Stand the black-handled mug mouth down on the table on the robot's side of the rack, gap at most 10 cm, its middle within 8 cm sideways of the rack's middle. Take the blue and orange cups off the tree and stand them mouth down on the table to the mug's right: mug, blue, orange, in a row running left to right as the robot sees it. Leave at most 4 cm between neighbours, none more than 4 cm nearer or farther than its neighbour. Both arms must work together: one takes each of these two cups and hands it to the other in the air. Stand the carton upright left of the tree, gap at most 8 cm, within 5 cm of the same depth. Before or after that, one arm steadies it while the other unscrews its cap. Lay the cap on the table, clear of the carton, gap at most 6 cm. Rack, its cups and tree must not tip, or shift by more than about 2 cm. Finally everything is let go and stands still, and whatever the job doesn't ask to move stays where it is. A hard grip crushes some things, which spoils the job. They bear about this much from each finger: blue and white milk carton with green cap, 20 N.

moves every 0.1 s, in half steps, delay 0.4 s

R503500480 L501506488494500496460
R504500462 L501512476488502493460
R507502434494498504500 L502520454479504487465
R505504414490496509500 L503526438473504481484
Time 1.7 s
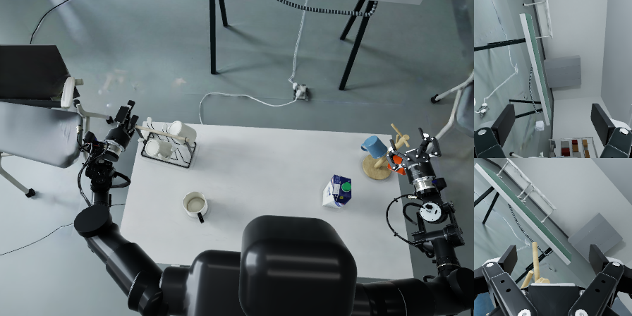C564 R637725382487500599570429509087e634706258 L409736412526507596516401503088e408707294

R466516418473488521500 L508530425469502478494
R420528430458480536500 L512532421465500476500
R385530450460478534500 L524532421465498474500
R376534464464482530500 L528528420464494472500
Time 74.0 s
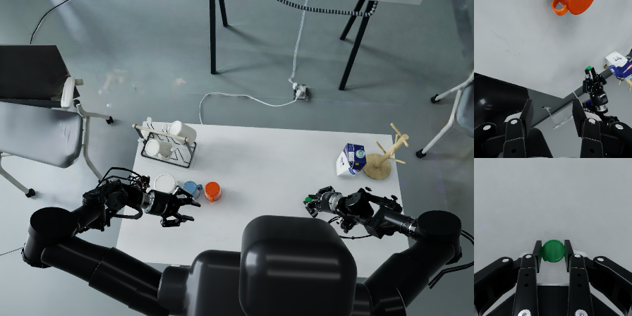C564 R574793346462587532566501575031e626694289 L467756321577564498542452577050e399671283

R606506538500516498500
R578526528500516500500
R557540523502516498500
R524544509500508500500
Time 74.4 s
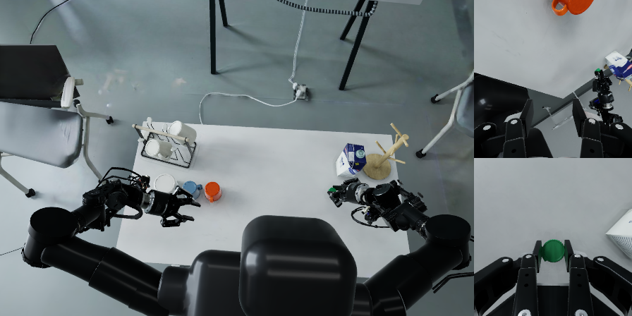C564 R598792355466586537573500568031e627693287 L467756321577564498542452577050e399671283

R506536504
R498528502
R500522502
R500510502
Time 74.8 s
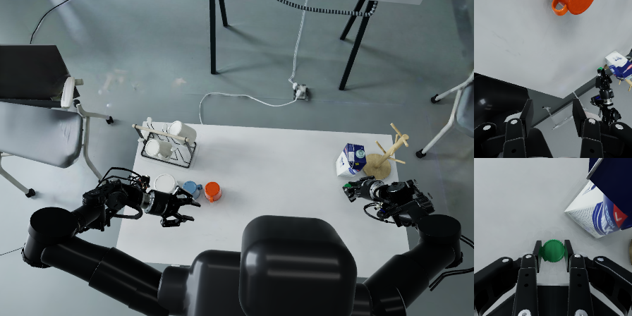C564 R609797359469587540579500561031e626697288 L467756321577564498542452577050e399671283

hold
hold
hold
R500498502500502500519
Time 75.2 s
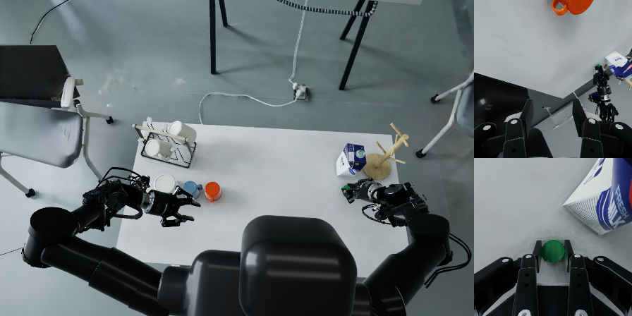C564 R609803359469587540579500561031e623702290 L467756321577564498542452577050e399671283

R500498502500502500519
R500500500500500500514
hold
hold
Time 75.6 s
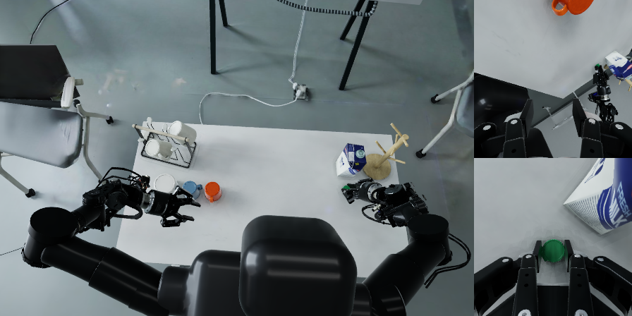C564 R609803359470587540580500561035e623702290 L467756321577564498542452577050e399671283

hold
hold
R504482496
R506466494
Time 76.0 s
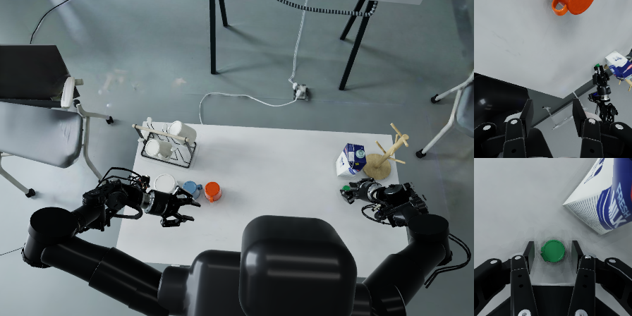C564 R609803359470587540580500561049e624701289 L467756321577564498542452577050e399671283

R507440482508500508500
R504424468517500515500
R502424454523502519500
R493434444525502523500
R491448448521500521500
R498458458517500517500
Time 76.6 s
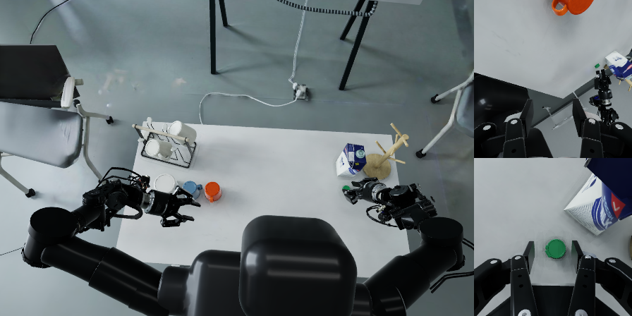C564 R610794357466584543579500561049e628696285 L467756321577564498542452577050e399671283

R497470474511500511500
R499482480506500508500
R498490492504500504500
R500498494
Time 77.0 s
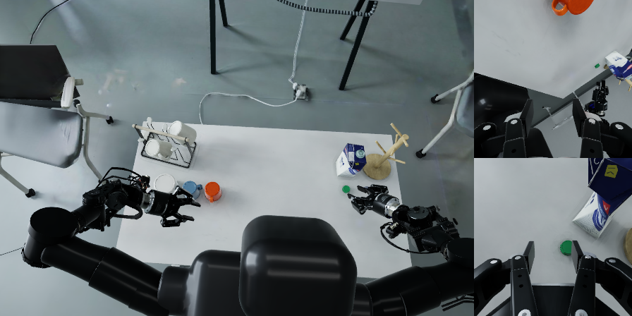C564 R608781348455569556579501561049e635688272 L467756321577564498542452577050e399671283

R500500498
hold
hold
hold
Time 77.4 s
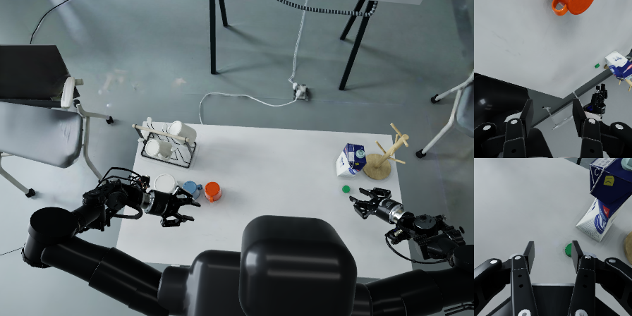C564 R608777345452564560579502561049e636687268 L467756321577564498542452577050e399671283

hold
hold
hold
hold
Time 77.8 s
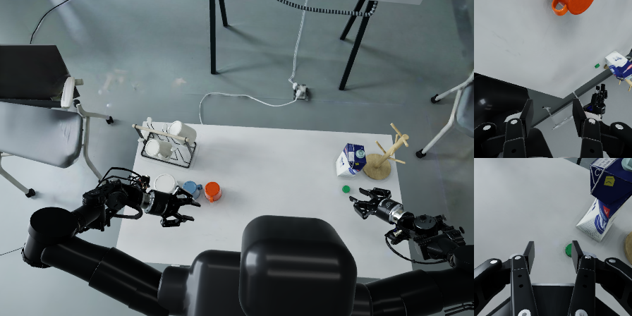C564 R608777345452564560579502561049e636686268 L467756321577564498542452577050e399671283

hold
hold
hold
hold
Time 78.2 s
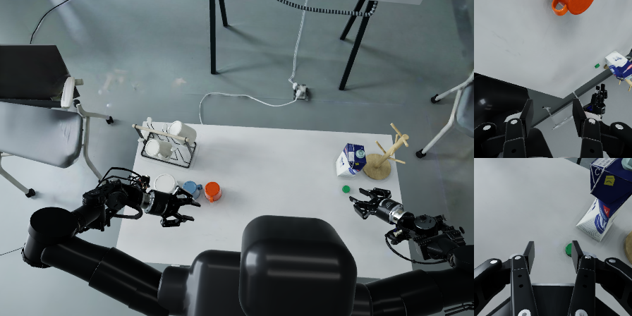C564 R608777345452564559579502561049e636686268 L467756321577564498542452577050e399671283

hold
hold
hold
hold
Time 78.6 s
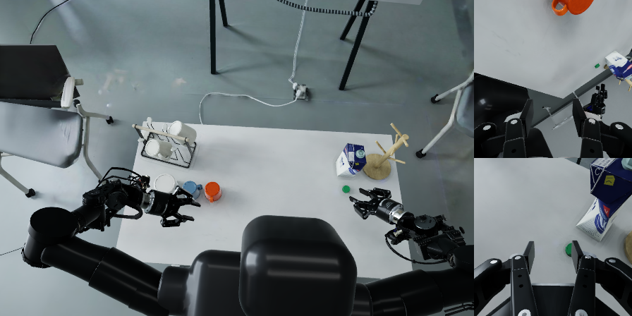C564 R608777345452564559579502561049e636686268 L467756321577564498542452577050e399671283

done
